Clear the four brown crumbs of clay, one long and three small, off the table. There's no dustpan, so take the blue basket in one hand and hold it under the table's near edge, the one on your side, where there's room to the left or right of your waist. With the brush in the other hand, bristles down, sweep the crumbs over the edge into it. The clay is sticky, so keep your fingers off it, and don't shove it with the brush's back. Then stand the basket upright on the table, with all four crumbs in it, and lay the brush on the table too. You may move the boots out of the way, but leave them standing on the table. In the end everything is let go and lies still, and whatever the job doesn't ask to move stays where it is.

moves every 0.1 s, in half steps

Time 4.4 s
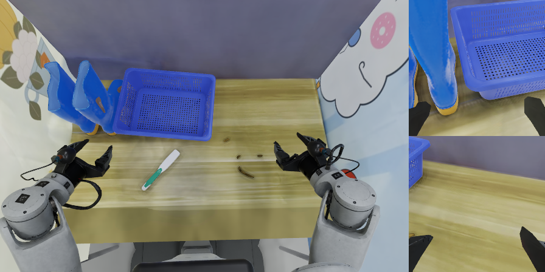C571 R567674307474557578595501531082e563663183 L422676302522557579597499474083e437664181

Re525488488
Re550474479
R500506496e559466474
R498506496e558464477
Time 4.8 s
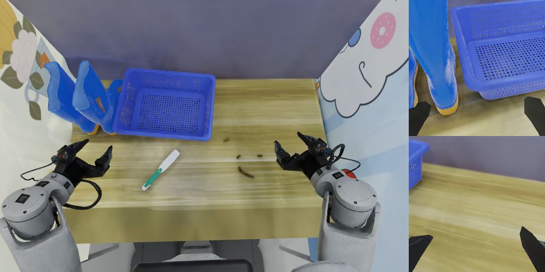C571 R567673307474556579595502530082e572658180 L422676302522557579597499474083e437664181

R498506496e558462481
R498506496e557458484
R498506496e556456487
R498506496e553454490
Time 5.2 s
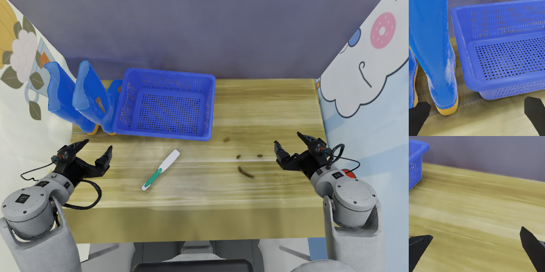C571 R567673307474556579595501530082e584650177 L422676302522557579597499474083e437664181

R500504496e552452493
R500504496e551450496
R501504497e551448500
R501504497e548446504
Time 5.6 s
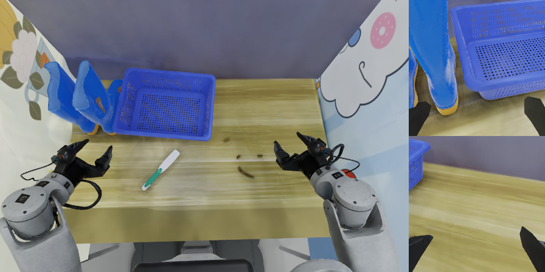C571 R566673307474556579595502530082e594640176 L422676302522557579597499474083e437664181

R501504497e539454503
R501504497
hold
hold
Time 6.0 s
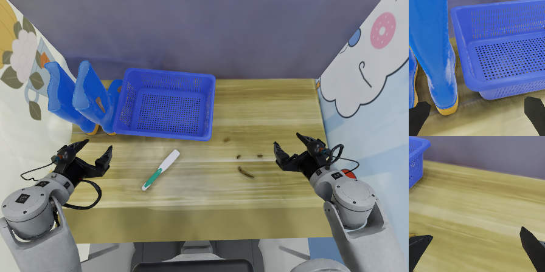C571 R566674307474557578595501531082e598635177 L422676302522557579597499474083e436664180

hold
Le476488487
Le452476474
L500506496e441468468
L502506495e440464471
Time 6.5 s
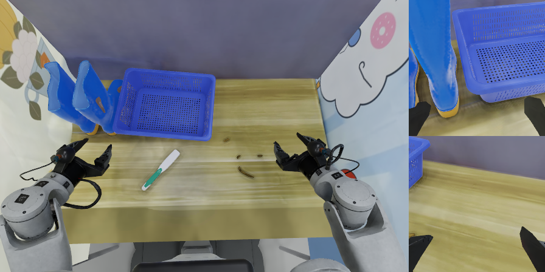C571 R567674307474557578595501531082e598635177 L422675302521556580597499475083e428659176

L503506496e441462475
L503506496e440460477
L502506495e442456481
L502506495e443454483
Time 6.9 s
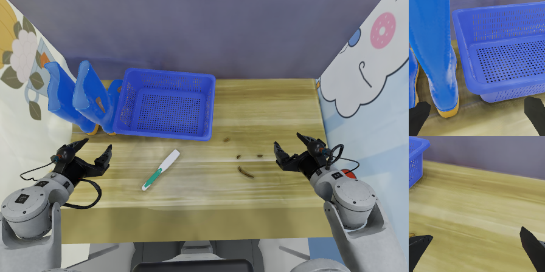C571 R567674307474557578595501531082e598635177 L422675302521556580597499475083e417651172

L503506496e443452487
L503506496e445450491
L502506495e446448495
L502506495e448446498
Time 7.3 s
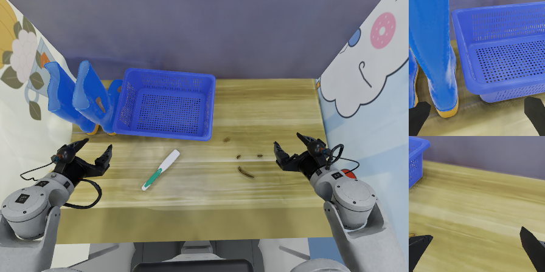C571 R567674307474557578595501531082e598635177 L422675302522556580597499475083e406641170

L500506496e450444502
L500504496e460454504
L500504496
hold
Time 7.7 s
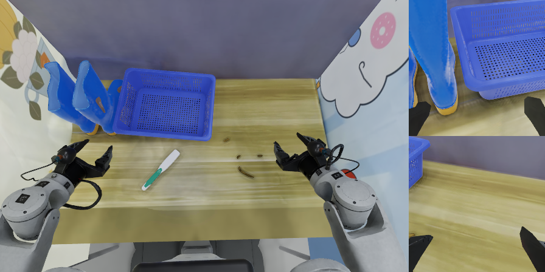C571 R567674307474557578595501531082e598636177 L422676302522557579597499474083e399634171

hold
hold
R463506515495508503500 L525516488496508502492
R425514533491514504500 L551532476495516503492
R394510542491512509491 L564542467493522503492
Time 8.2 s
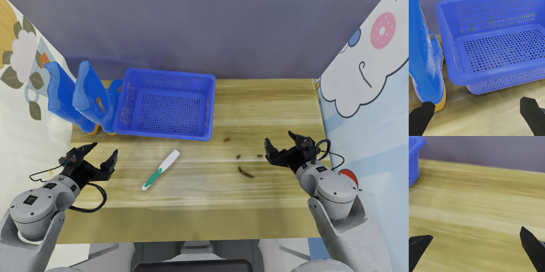C571 R559677311480561577597503522080e596643185 L428680299526559576595500467075e398632171

R394510542491514509491 L564542463491522504500
R392506543494512510490e453582598 L564540463491520504492
R392508543492512511494e443572598 L563540465493520503494
R399514544490514507492 L562540468493522503492
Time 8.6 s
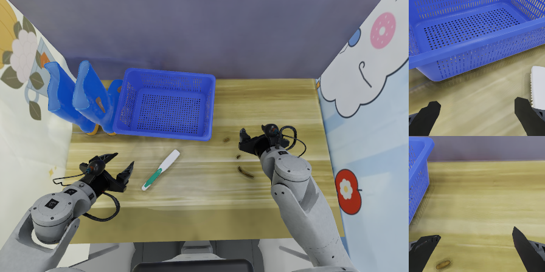C571 R540680319487566574599509509067e584660203 L441688292535564568589501454065e395629173

R393510545491512509495 L561540466491522504494
R394510542489512510493e398546584 L561540466493520503491
R395514541489514510495e409528583 L562540468494520505494
R398514542490514507492 L562538468494522505491
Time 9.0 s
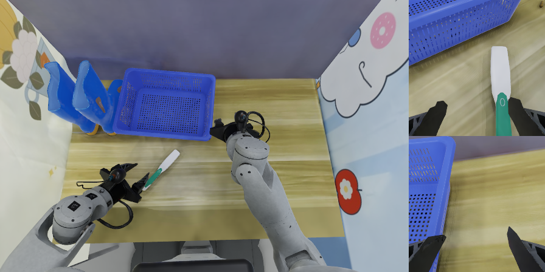C571 R520684327492571570599515496058e563670218 L454696285543569559581500441055e392629178

R397514540490514507494 L561538469493522503494
R437506526495508504500e451500546 L532524485496512502500
R475500508e497496521 L508506498
hold
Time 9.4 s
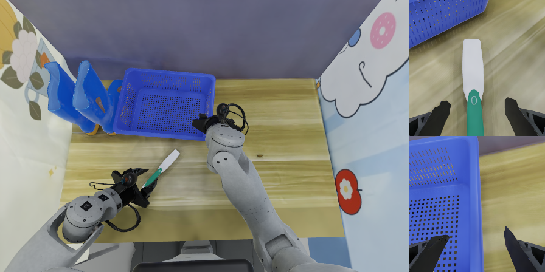C571 R510685331494573568598518490054e552670226 L460700282546570554576500435051e390630182

hold
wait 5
R498524523 L512524516498498501495
R497548544500500500495 L524546533498494501495
R498558552499500498492 L532548544502494499493
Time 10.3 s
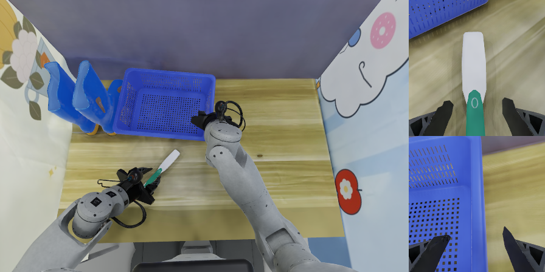C571 R509691337493573568598518490050e554669230 L462706286544572554578500437045e392636185

R495556551499500498494e523486544 L533544546504496498495
R498542537e523486538 L525530534
R500526524 L518518524
R498510510500498500460 L508508512500498500460
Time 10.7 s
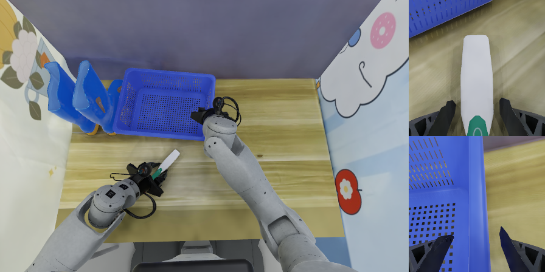C571 R508698343494573568598517490039e557667236 L467712291543571556579501438034e397645190

R501502502500500500460 L503502505500500500460
R500500500500500500470 L501500502500500500474
R498500501500500500489 L502500499499500498475
L502500499499500498475
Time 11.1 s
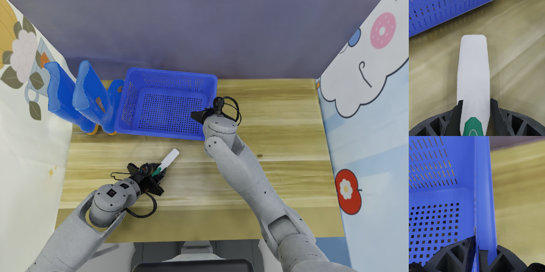C571 R508699344494573568598517490002e557667236 L467713292543571556579501438026e397645190

hold
hold
R502488499 L502484499
R504476500 L502468499
R507462501 L489448485
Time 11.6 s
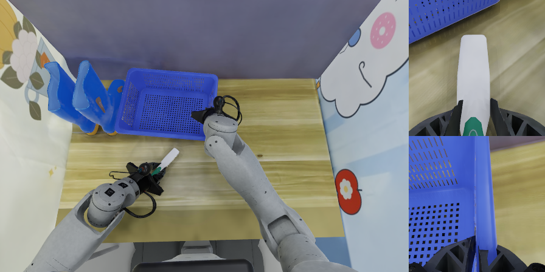C571 R509696343495574567598516490002e557667236 L467708291544571556579500438026e396644189

R510452502 L476438467
R504464505e513494514 L483466473
R500482504e514494511 L496494487
R501494502
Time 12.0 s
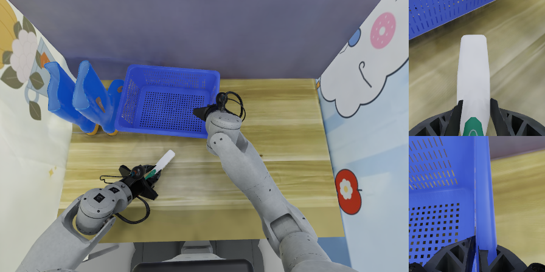C571 R510692343494574567598517490002e558667238 L464702288544571556579500438026e393638186

R498494501
R496494502
R498494501
R499494503
R499494503
R498494501
R498494501
R498494501
R498494501
R498496501
R498498501
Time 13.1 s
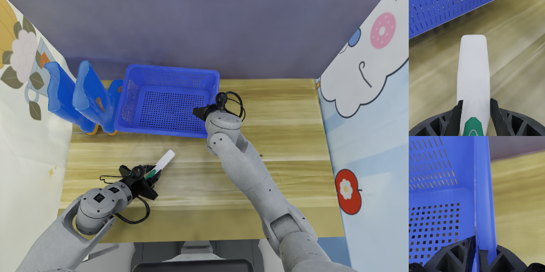C571 R510691343494573568598517490002e560666237 L464702288544571556579500438026e393638186

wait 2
R552498488
R603498475
R634500469500504500499
R626500467
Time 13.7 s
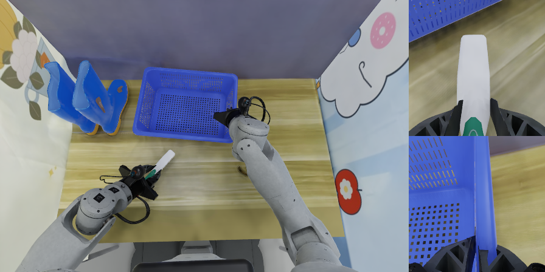C571 R530691339493573568598518490002e573664229 L464702288544571556579500438026e393638186

R629500467e613456444
R628502466e615442443
R625500460
R615502452500502500499
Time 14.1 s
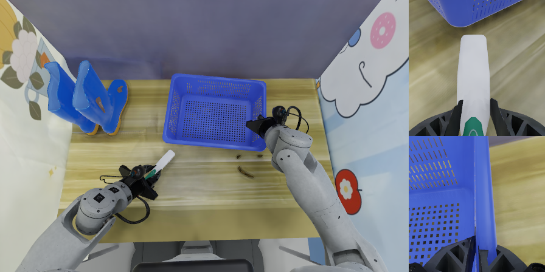C571 R555691331493573568598519490002e594653216 L464702288544571556579500438026e393638186

R607502440
R602502431498498501499e569412412
R592504419e555406405
R591504412498498496499
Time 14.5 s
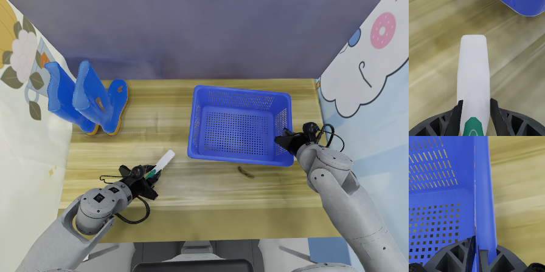C571 R574690318491572569598520492002e605638197 L464702288544571556579500438026e393638186

R575506398496494497499
R574506391497494499499
R568506381497494499499 L537502513500512500490
R566506378497496499499 L575502526500524500490
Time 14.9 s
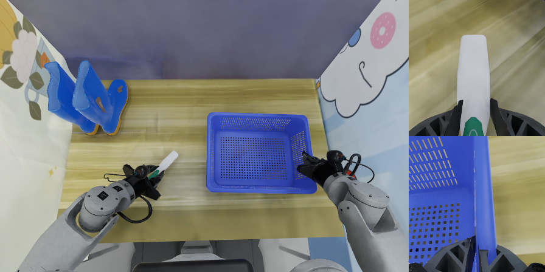C571 R587691296487572568598520498002e600625174 L469703288547572552575499434026e394641190

R556504376497496499499 L590494541503528501490
R552504376496496497499 L590492546504528500490
R540504375e415458414 L593490546505528497490
R533504374497498499499e404468424 L592492545504528498490
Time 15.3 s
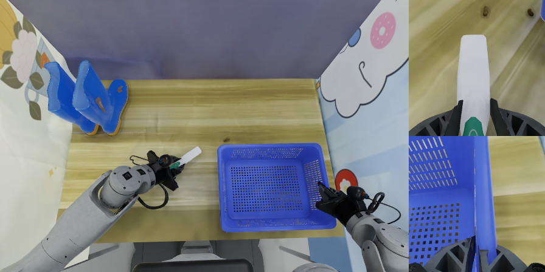C571 R596691271485573567598519502002e586614155 L487704295556572542560499420026e399651207

R520500375 L593492542502528499490
R518502370 L593492542502528499490
R511504364e389472453 L594492544504528498490
R507504366e376498464 L593494542504528498490
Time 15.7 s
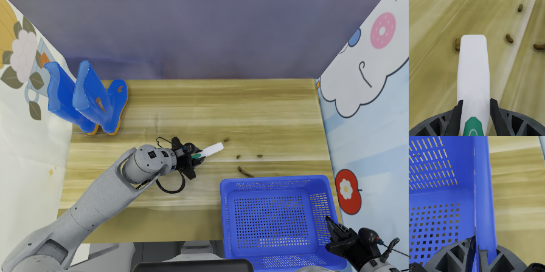C571 R597691244484573566598519503002e566606144 L506704302564571529543499409026e408657226

R506500373 L593494542504528498490
R506500373 L592494540503528501490e555492602
R507502366e413502495 L584498537503526501490e555488591
R507502366e427506500 L576502535503524501490
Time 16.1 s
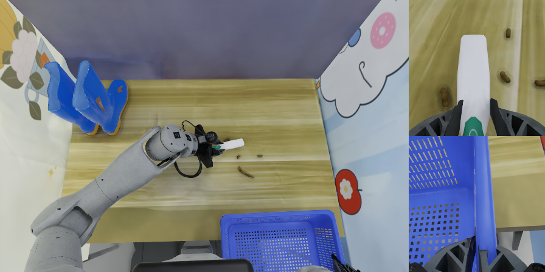C571 R597691217483573567598519503002e546606142 L523704308568571517524499403026e418656243

R508508377 L545524521503514501490
R506518382 L522536509
R504544401e478540506 L504532500
R503566419e487564510 L504512498
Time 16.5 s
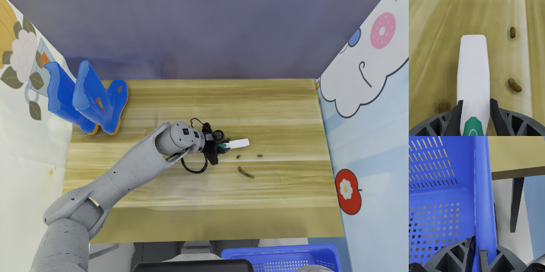C571 R597697195484573566598519503002e540610142 L527709310569571515521500402026e423656247

R505582464
R504596485
R498604501
R498606501
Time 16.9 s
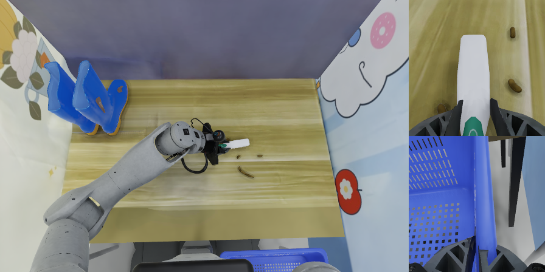C571 R598717192485573566598518502002e543623145 L527709310569571515520500402026e423656247

R499604503
R500602504
R501576520
R501550535
